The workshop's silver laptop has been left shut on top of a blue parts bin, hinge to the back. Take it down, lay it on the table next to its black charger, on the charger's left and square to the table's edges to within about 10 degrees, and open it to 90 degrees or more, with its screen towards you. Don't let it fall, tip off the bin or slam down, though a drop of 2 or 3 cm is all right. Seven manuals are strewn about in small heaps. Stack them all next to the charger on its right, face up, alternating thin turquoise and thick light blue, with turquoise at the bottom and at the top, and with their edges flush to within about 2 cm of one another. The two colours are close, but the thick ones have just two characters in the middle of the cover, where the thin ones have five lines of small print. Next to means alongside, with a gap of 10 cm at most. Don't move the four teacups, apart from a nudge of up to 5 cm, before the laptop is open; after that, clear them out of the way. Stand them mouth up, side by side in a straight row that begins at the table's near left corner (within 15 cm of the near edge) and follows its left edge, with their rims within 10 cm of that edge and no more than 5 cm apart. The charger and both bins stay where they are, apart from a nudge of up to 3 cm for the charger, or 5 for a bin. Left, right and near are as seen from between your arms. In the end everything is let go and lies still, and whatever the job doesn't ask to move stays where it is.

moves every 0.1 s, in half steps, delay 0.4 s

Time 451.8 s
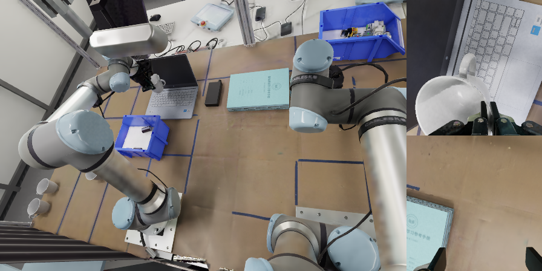C557 R524670359498598522508522403088 L355685434499599516515516402007

L271512485498422500493
L219516461498404502493
L286512467498428502493
L229516437498408502493
L293512447498430502493
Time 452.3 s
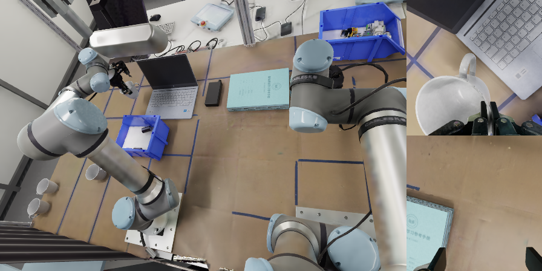C557 R524670359498598522508522403088 L315686436492599512559514420007

L237516414498408502493
L299512430498430502493
L248516394498410502493
L308514415498432502493
L264518375499414504493
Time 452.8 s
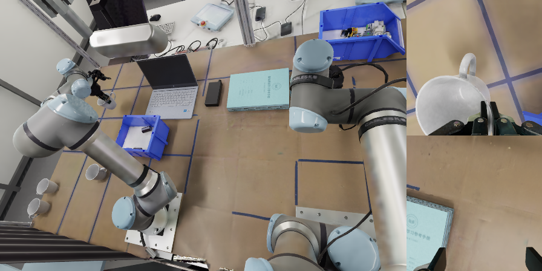C557 R524670359498598522508522403088 L279688430487599507587515452007

L320514401499434504493
L282518362499418504493
L260520327499406506493
L305516355499422504493
L292518326499414506493
